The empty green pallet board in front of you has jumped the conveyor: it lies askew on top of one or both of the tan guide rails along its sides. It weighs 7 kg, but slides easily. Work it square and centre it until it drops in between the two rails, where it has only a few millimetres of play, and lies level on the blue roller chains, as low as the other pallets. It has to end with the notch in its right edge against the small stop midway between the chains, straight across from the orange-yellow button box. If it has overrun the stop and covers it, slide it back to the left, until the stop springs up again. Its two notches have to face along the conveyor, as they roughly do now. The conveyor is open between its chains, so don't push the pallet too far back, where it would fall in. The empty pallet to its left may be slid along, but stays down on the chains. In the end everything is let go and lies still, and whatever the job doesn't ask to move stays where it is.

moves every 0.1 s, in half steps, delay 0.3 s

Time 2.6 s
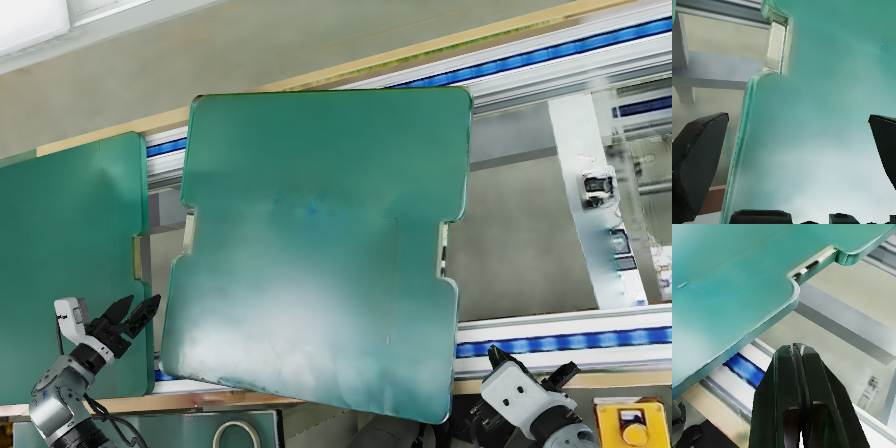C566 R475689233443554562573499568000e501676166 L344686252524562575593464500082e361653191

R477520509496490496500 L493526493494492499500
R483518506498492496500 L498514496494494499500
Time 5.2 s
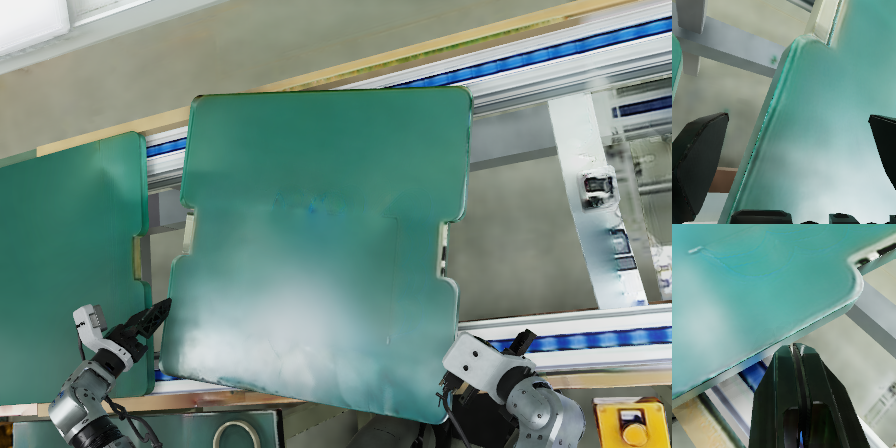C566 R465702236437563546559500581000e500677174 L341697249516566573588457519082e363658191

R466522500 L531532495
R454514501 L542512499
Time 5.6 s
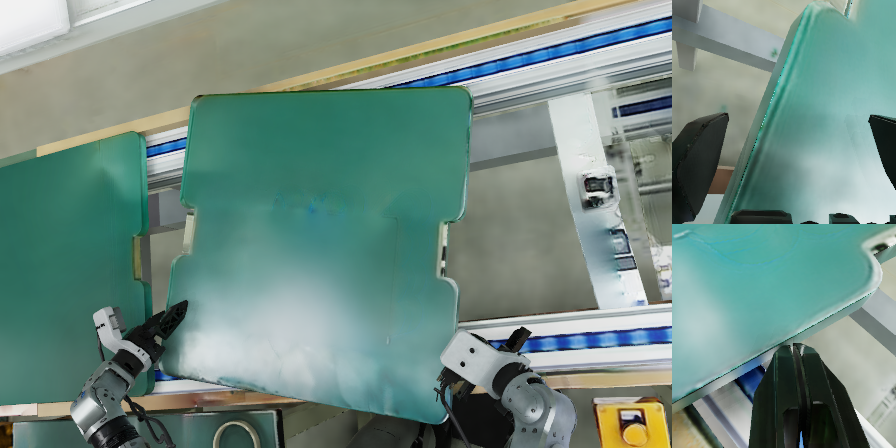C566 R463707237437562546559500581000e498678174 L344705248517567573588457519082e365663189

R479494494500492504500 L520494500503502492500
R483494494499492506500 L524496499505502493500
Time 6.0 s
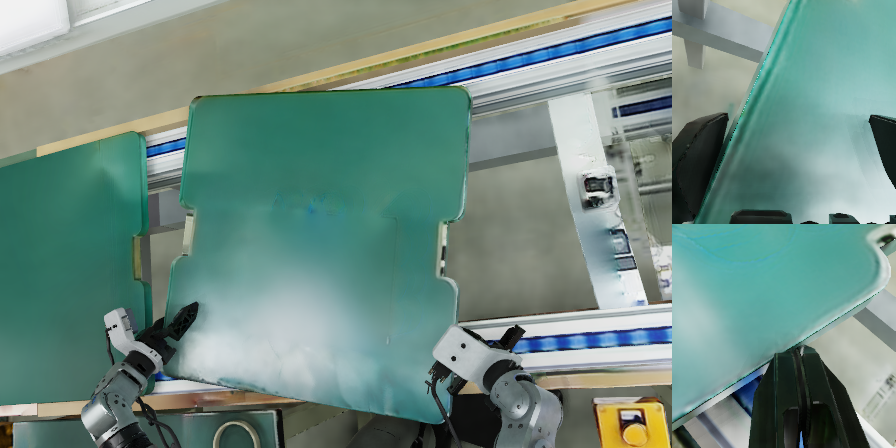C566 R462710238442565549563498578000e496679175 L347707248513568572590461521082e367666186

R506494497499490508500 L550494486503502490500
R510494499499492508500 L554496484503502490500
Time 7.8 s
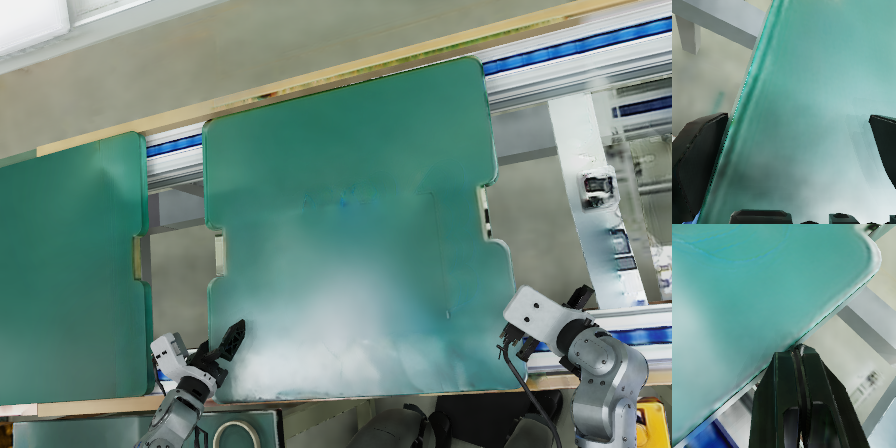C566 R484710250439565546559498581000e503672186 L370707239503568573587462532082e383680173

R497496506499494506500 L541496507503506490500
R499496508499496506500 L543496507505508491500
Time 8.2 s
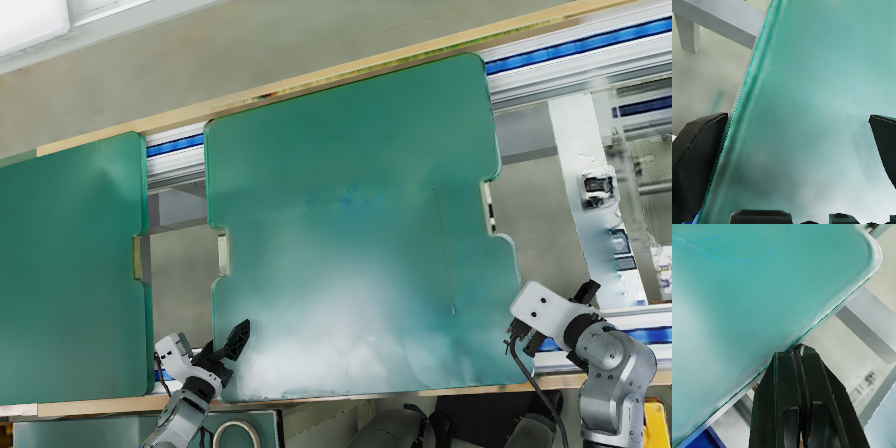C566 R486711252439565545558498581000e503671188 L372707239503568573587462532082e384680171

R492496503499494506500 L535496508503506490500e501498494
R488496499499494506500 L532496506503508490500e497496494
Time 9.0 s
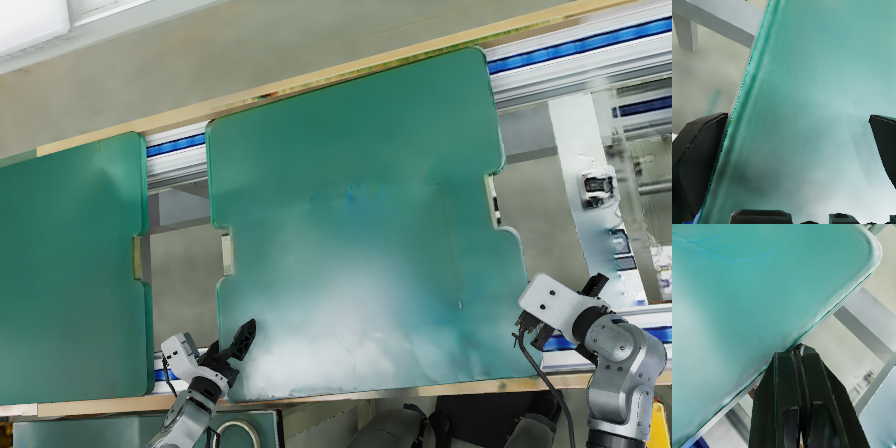C566 R488711253438564545558499581000e503669190 L374707239502568573586462533082e384680170

R486496498500494504500 L525496507503508492500
R486496498500494504500 L525498507503508490500
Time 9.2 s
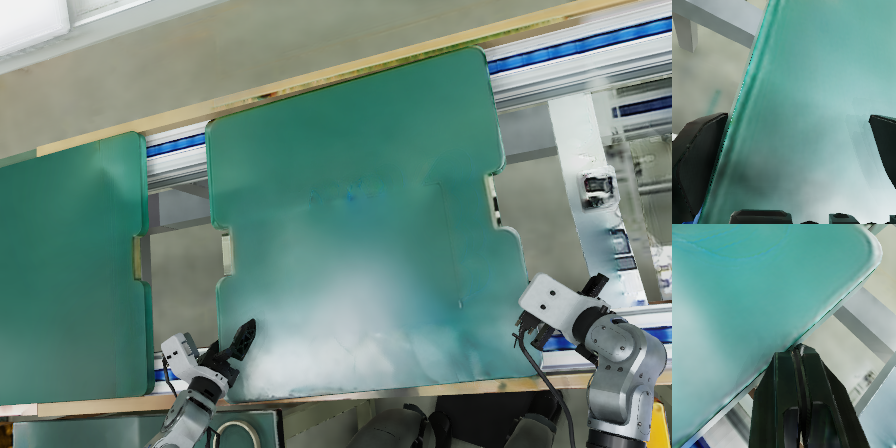C566 R488711253438564545559499581000e503669190 L374707239502568573586462533082e384680170

R486496498502494504500 L525498507503508490500
R486496498502496504500 L525496507505506491500
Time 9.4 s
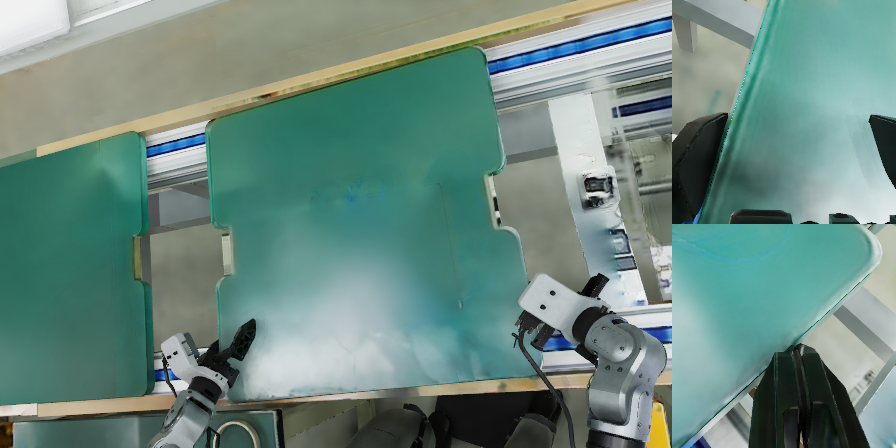C566 R488711253438565545559499581000e503669190 L374707239502568573587462533082e384680170

R486496498502496504500 L526496505505506493500
R486496498500496504500 L526496505505506493500
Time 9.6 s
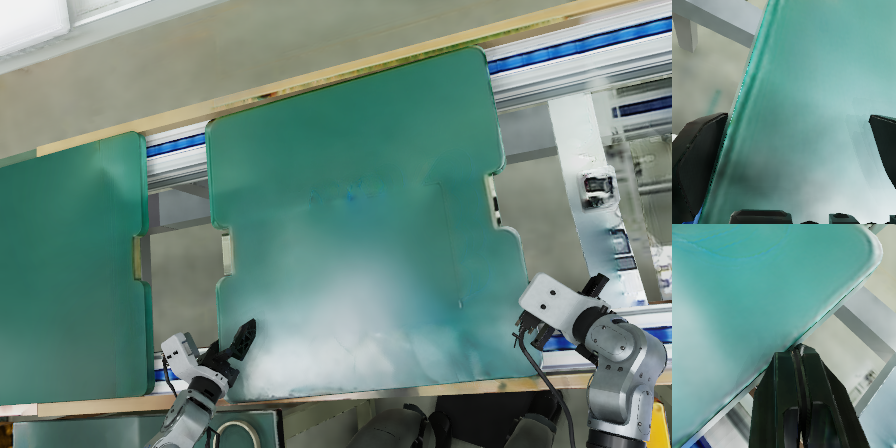C566 R488711253438565545558499581000e503669190 L374707239503568573587462532082e384680171

R486496498500496504500 L526496505503508492500
R486496498500496504500 L528498505503508492500
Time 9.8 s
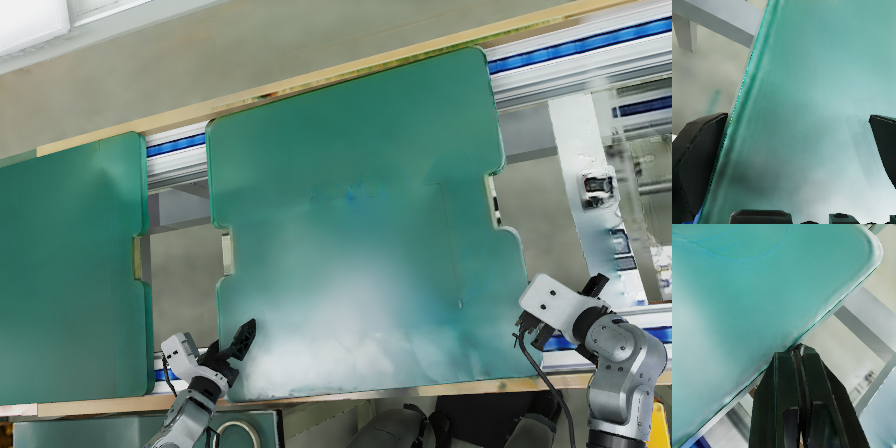C566 R488711253438564545558499581000e503669190 L374707239503568573586462532082e384680171

R486496498500494504500 L528498505503508492500
R489496495502496504500 L529496511503510492500
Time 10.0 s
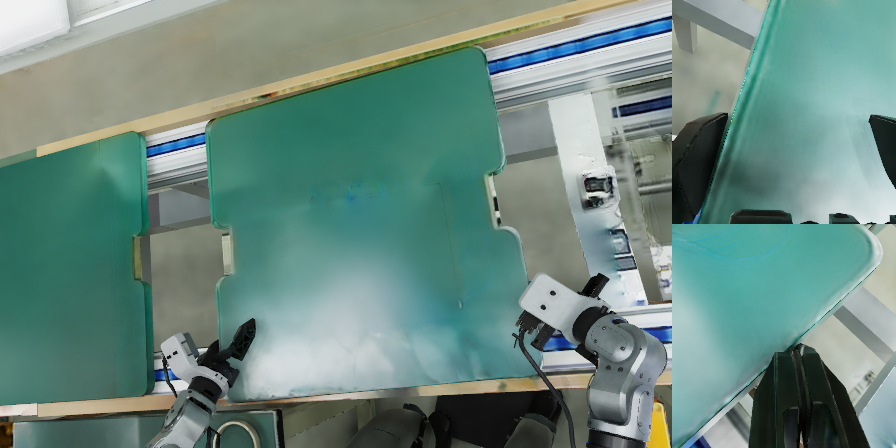C566 R488711253438564545558499581000e503669190 L374707240502568574586462533082e385680170

R493496491 L530498516503510490500
R500496496502500504500 L538496522503512490500
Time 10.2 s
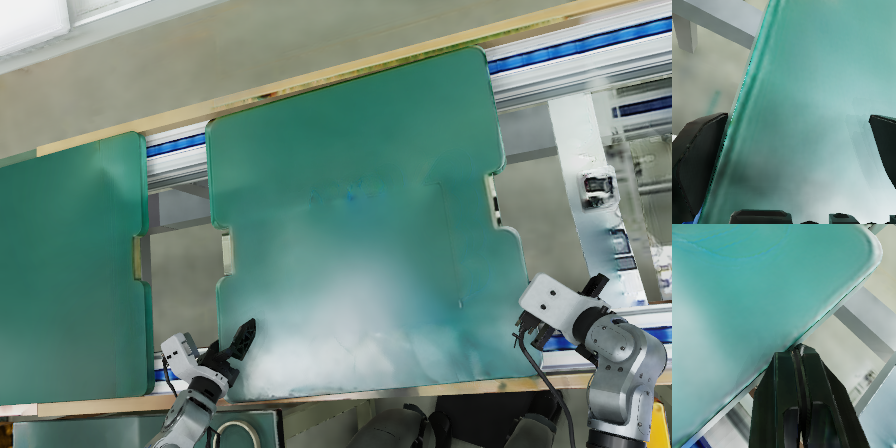C566 R488711253438565545559499581000e503669190 L374707239502568573586462533082e385680171

R508496501500504502500 L545496529505514491500
R517498510500506502500 L555496532505516489500
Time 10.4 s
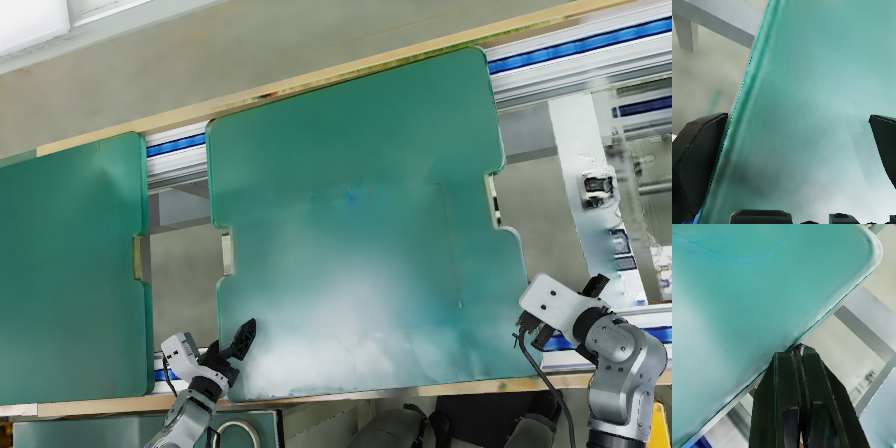C566 R488711253438564545559499581000e503669190 L374707240502568573587462533082e384680171

R524500519500508502500 L562496535507518489500
R524506521500508502500 L563500533505518489500
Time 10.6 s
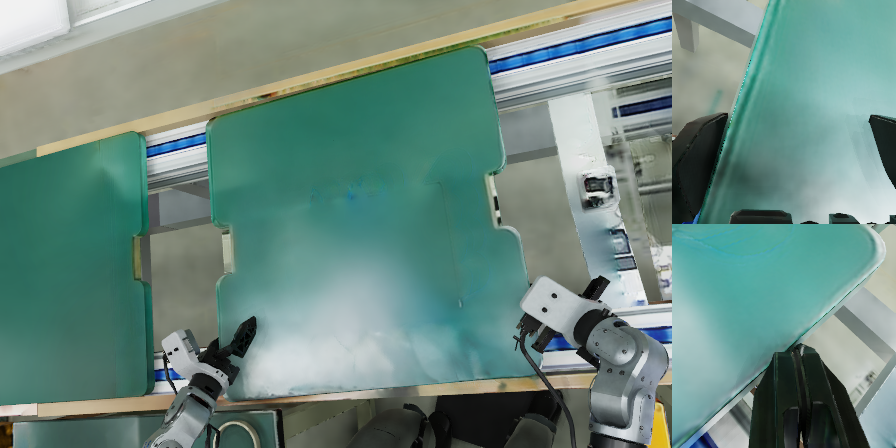C566 R488710253438564545559500581000e504669189 L375708241502569572587463533082e384680172

R520508520502506500500 L559502529505516489500e500504514
R514504522504504500500 L557498529507516489500e499502510
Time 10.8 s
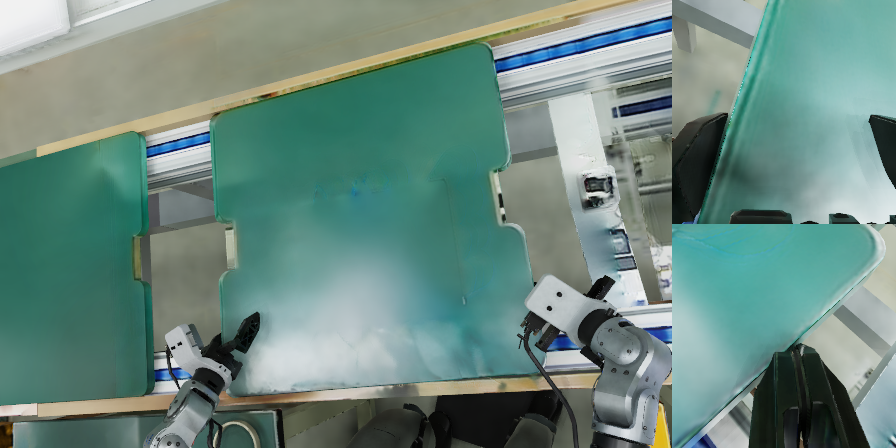C566 R490710253439564546561500580000e504669190 L376708243503569572588463531082e384681174

R514504516502506498500 L559496527510516485500
R519504510502506498500 L564492521510518483500
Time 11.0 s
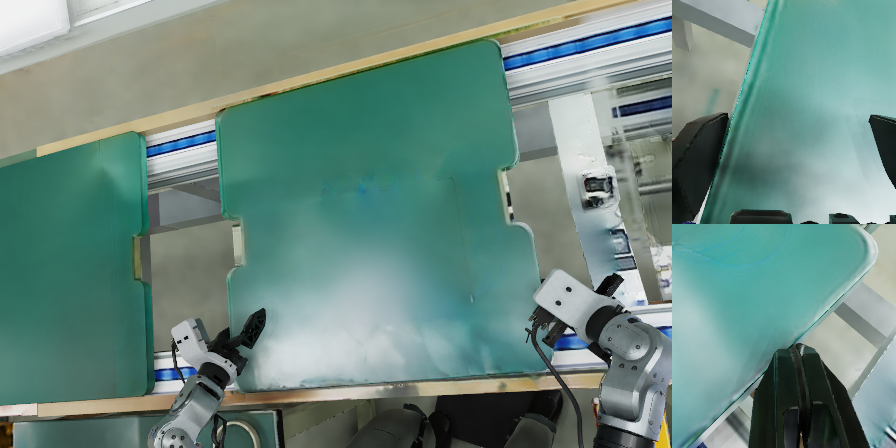C566 R492711254439564547562502578000e503668193 L378709244504570571588465531082e384681175

R525502507500508496500 L566490518510518481500
R528502505500508496500 L571490516508520483500
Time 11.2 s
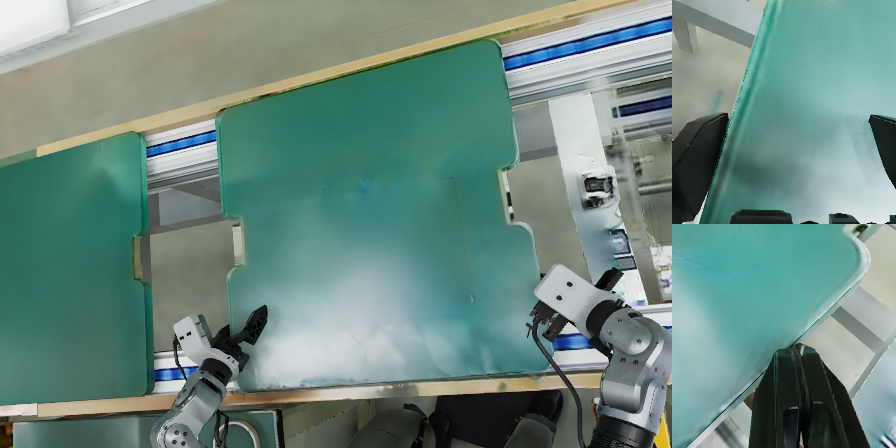C566 R492712256438563547562501578000e503667195 L378710245502571571589467531082e384681176

R524500505500508496500 L567490514508518483500
R524500505500506496500 L565488514508518483500
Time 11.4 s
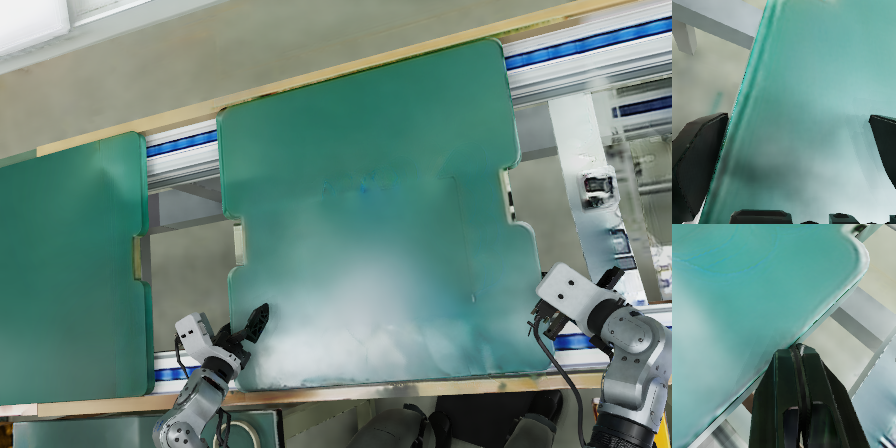C566 R492712257438562548563502578000e502666196 L378710246502570571589466530082e384681176

R516496504 L557486513508516485500
R502498502 L545488511507512489500
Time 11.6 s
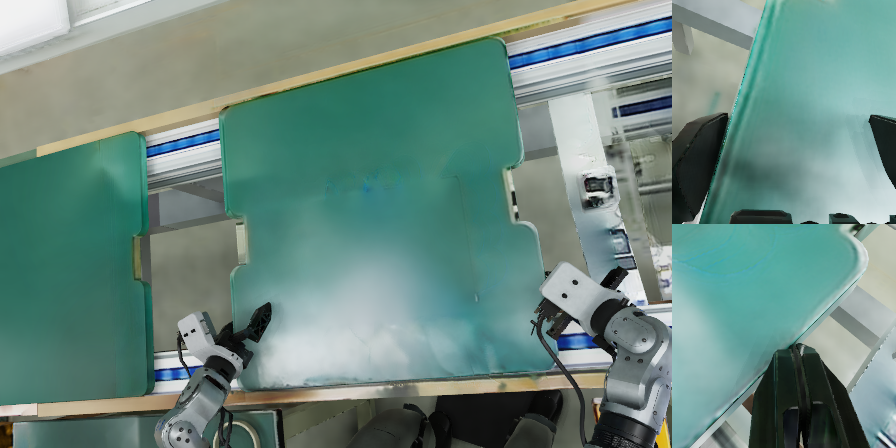C566 R494712257440563549564501577000e503666196 L380710246504570571590466528082e384681176

R496498502 L537490510507510489500
R494498501 L535488510507510489500
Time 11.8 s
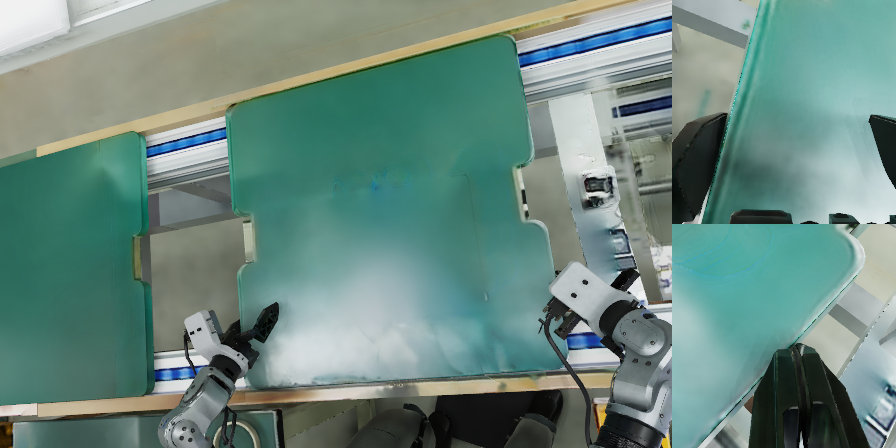C566 R497712257442564551567501575000e503665196 L383710246508570571590463525082e385682176

R494498501 L535488510507510489500
R494498501 L535490510507510489500
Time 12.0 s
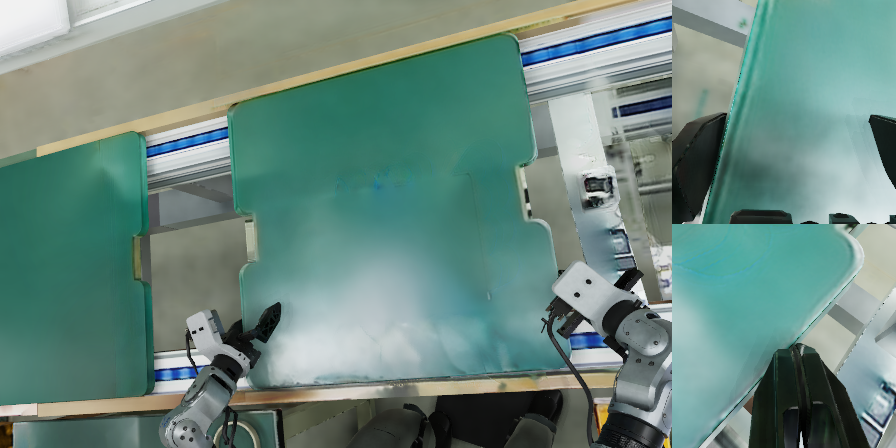C566 R498712257443564551567500574000e503665197 L384710246509570571590463525082e385682176

R494498501 L535490510507510489500
R494498501 L535490510507510489500
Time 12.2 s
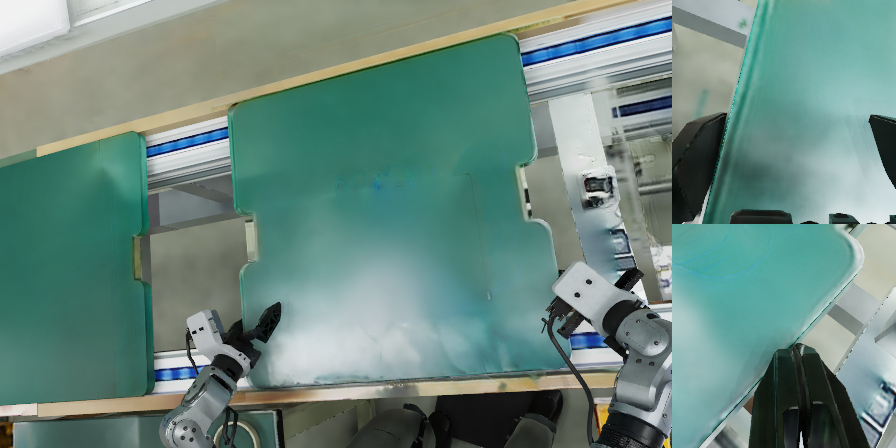C566 R498712257443564551567500574000e503664197 L384710246509570571590463525082e385682176

R494498501 L535490510505510489500
R496498502 L535490510505508489500
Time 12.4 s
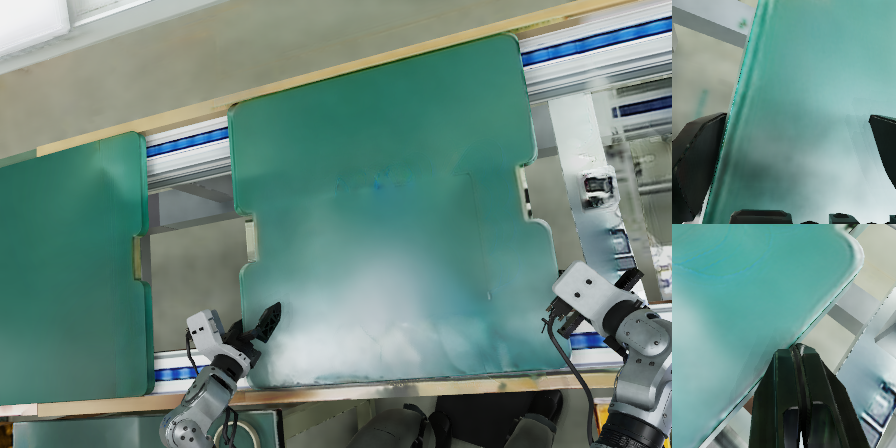C566 R498712257443564551567500574000e503664197 L384710246509569571590463525082e385682176

R496498502 L535490508505508489500
R496498502 L535488510507508489500
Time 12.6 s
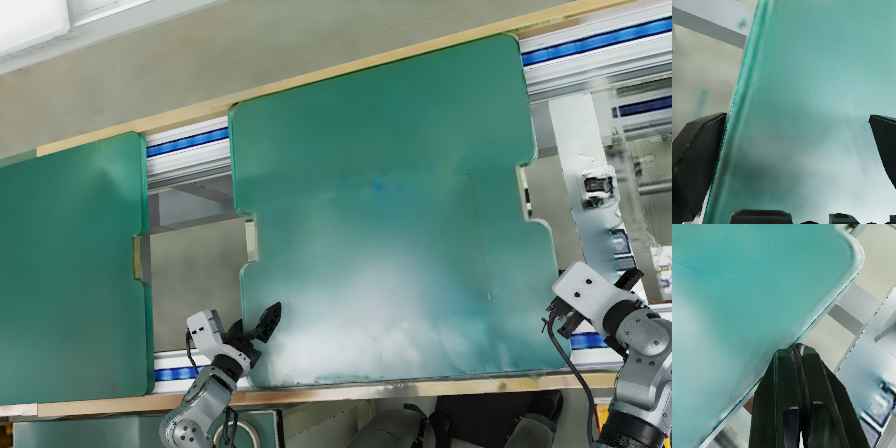C566 R498712257443564551567500575000e503664197 L384710247509569571590463525082e385682176

R496498502 L535488510507510489500
R496498502 L535488508507510489500
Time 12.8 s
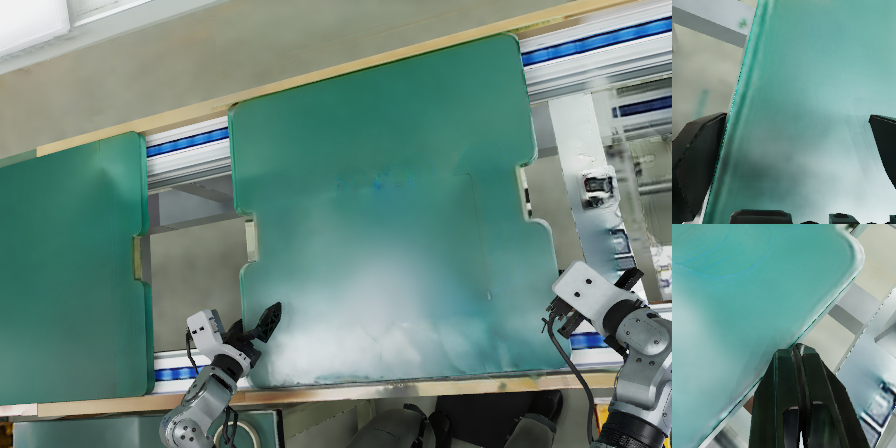C566 R498712257443564551566500575000e503664197 L384710247509570571590463525082e385682176

R512488503 L537490508507512489500
R530478505 L541490509507512489500
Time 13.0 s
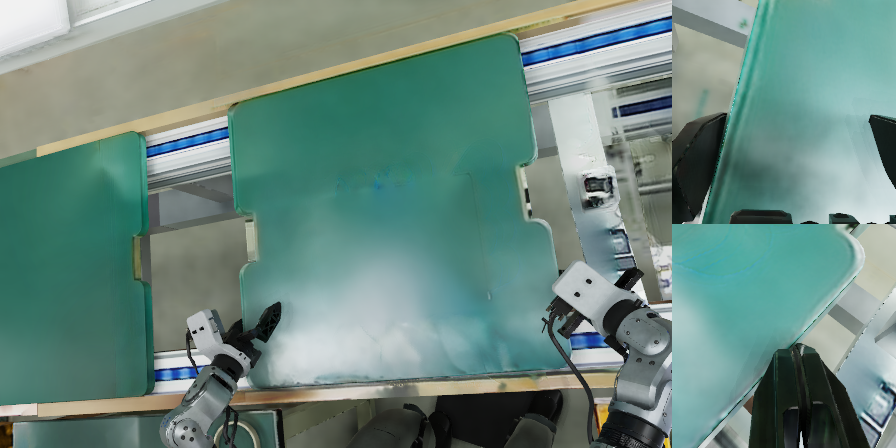C566 R498712257442564551566500575000e503664197 L384710247508570571590463525082e385682176

R538454504 L549490508507514489500
R546442501e528488481 L557490509505516489500
R550446500498512498500e532498467 L555490508505516489500
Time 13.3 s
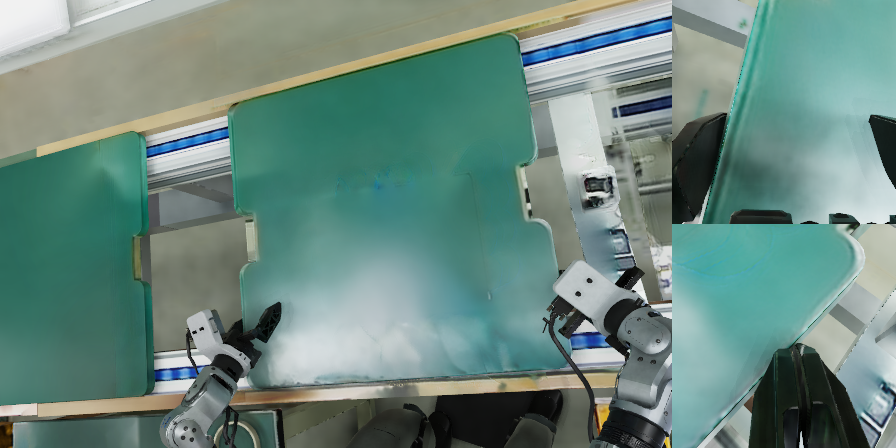C566 R498711257441564550565501576000e503663199 L384710247509569571590463525082e385682176

R541432507502512498540 L553492508505514493500
R540424507502510498540 L550494506505512494500
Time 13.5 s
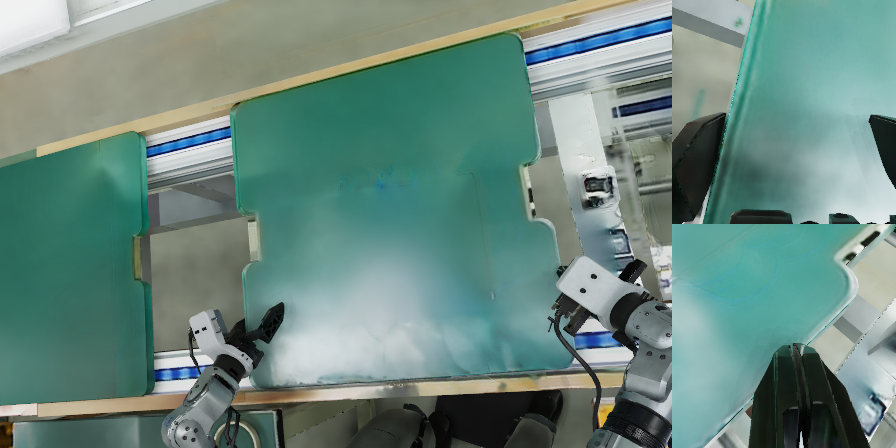C566 R499707258438563548562501579000e503660201 L386710246511569571590462522082e385682176

R536430504500510496540 L544496505504510498500
R538432504500510498540 L542496505502512498500
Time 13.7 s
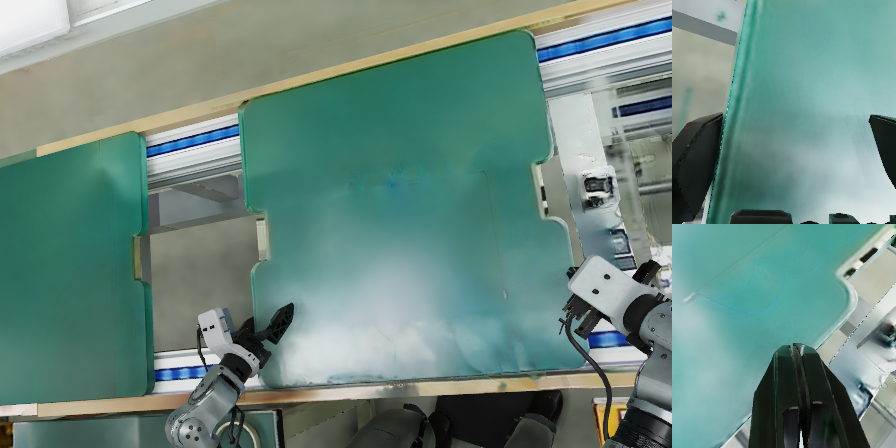C566 R502702258438563548562502578006e506659199 L391710247517568571590459518082e386683177

R536432506502510498538 L542496503502512498500
R538438506500512498523 L540496503502510496500
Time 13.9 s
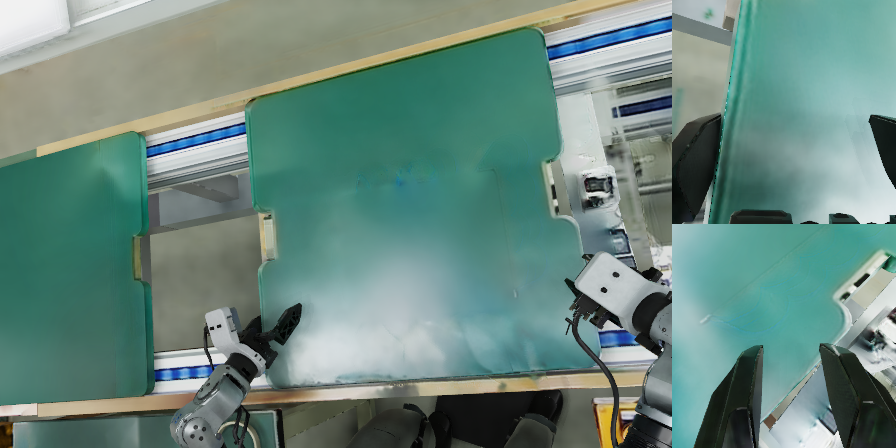C566 R503695258438563548562501578037e508658197 L394709247519568571590459515082e387683177

R532452504500512498508 L538496504502510496500
R528472503500512498500 L542496503502510496500
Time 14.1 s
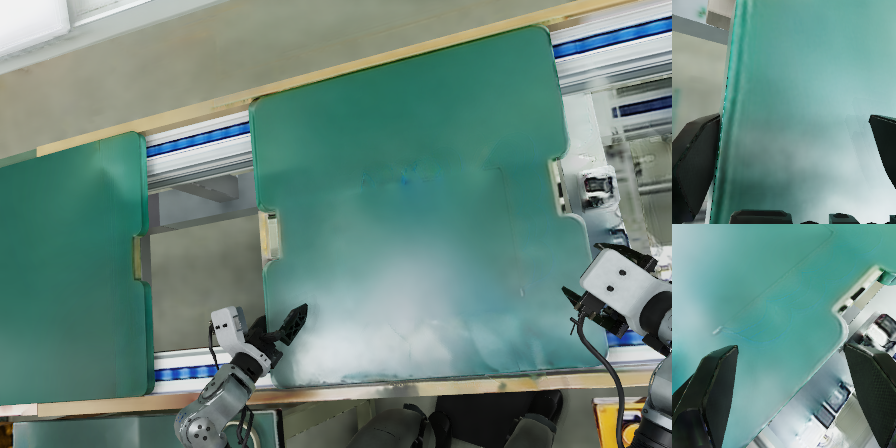C566 R505690258438563548562501578066e509656197 L396710247521568570591459513082e387683177

R526486503502510498500 L544496503502512496500
R524492505502510496500e513482493 L542496503503510494500
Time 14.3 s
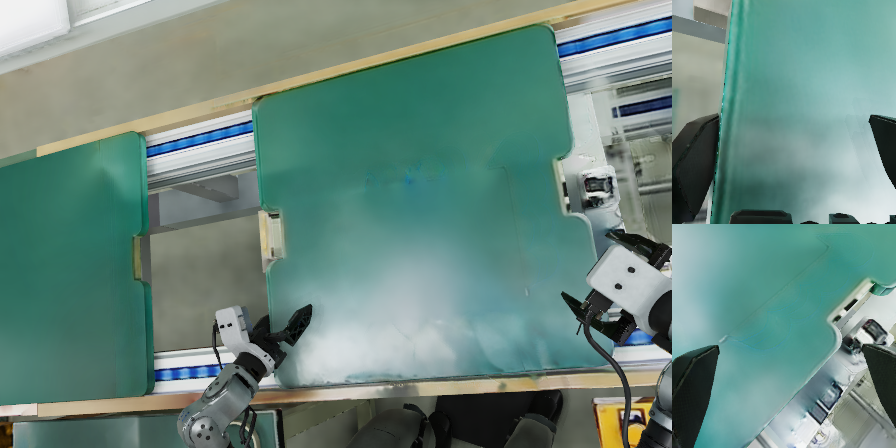C566 R506685258438563548562502578080e510654197 L398710247522568570591460511082e388684177

R526492505502512496500e513482491 L540496503503510494500
R522498503500512496500 L538494502503510494500
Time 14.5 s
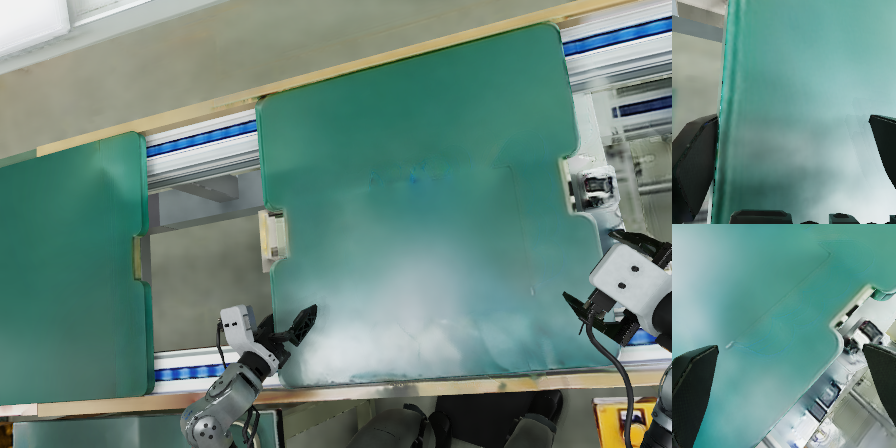C566 R506683258438563547562502578081e511653197 L400710247523568569591460509082e388684178

R517498506502510498500 L534496502502510496500
R520498502502508498500 L528494503502508496500
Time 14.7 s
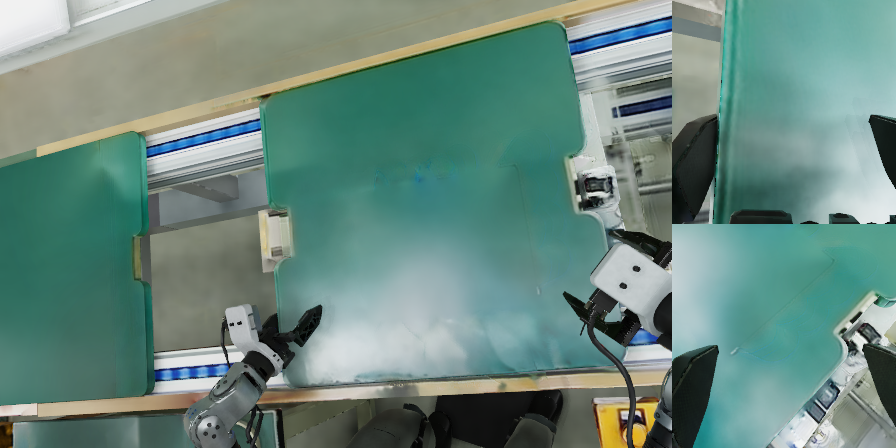C566 R506682258438563547562502578081e511652197 L402710247524568569591460507082e389684178

R518500500500506498500 L526494503502506496500
R508498501 L528494503503506494500
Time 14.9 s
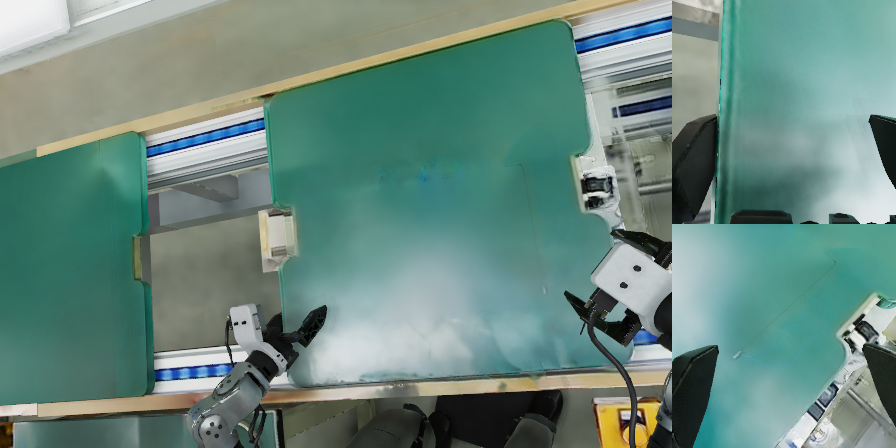C566 R507682258439563548563501578081e512652197 L404710247526568568591460505082e389684178

L530494501503506494500e498500500
L532494502503508494500
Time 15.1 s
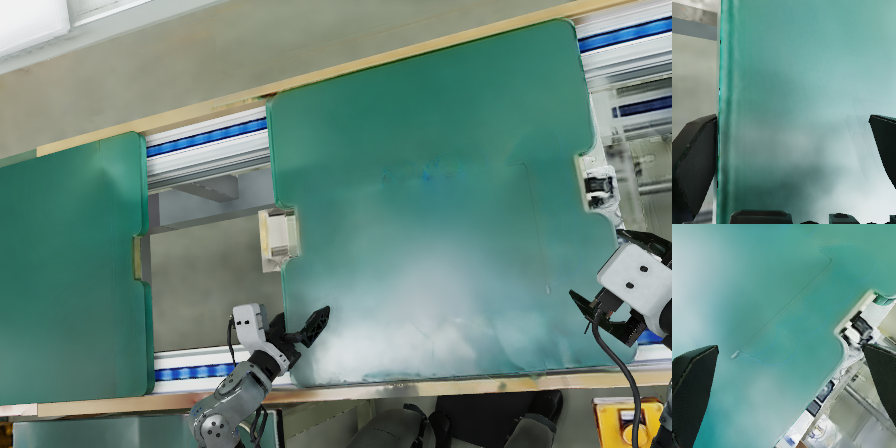C566 R508682258440563550565501576081e512651197 L405710247527568568592460504082e389684179

L532492502503508492500
L530492501503508490500
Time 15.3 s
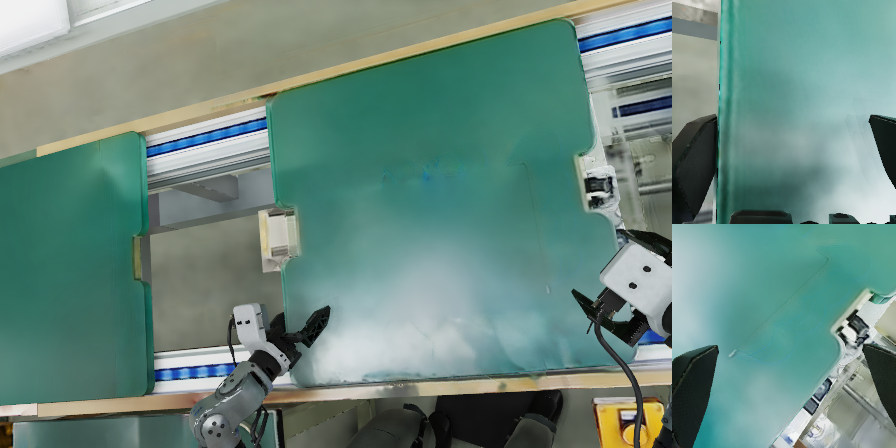C566 R509682258441563550565501576081e512651197 L405710247526569568592461505082e389684179

L530492501503508488500
L530492501503508488500
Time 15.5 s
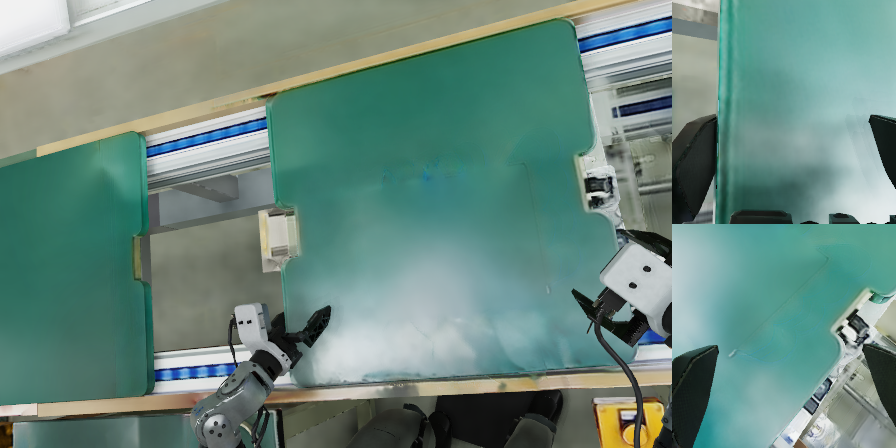C566 R509682258441563550565501576081e512651197 L405710247525569568593463505082e389684178

L530492501503506488500
L530492501503506490500
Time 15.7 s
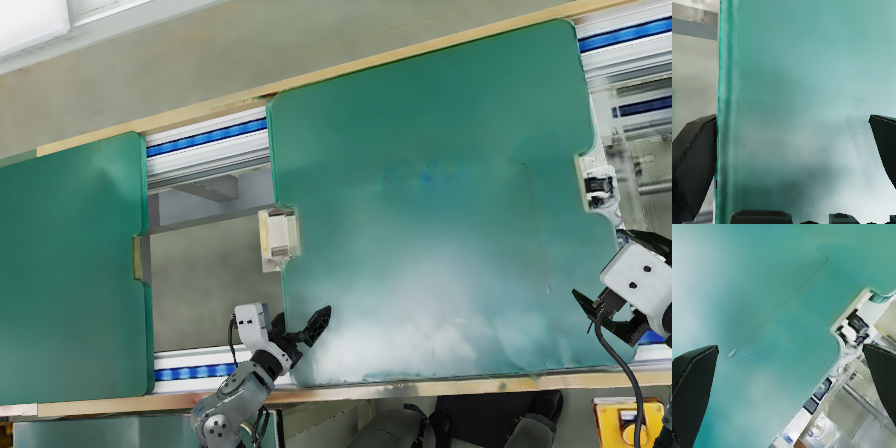C566 R509682258441563550565501576081e512651197 L405711247524569568593463505082e389684178

L530492501503506490500
L530492501503508490500
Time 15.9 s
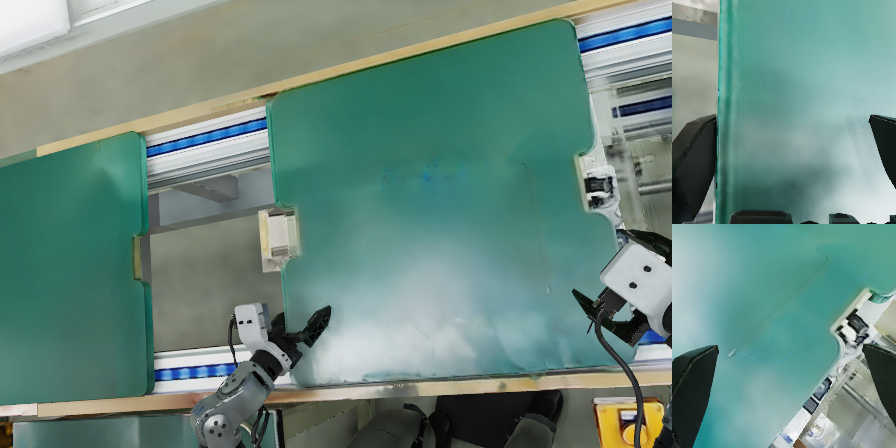C566 R509682258441563550565501576081e512651197 L405710247525569568593463504082e389684178

L530492501503508490500
L530492501503508490500
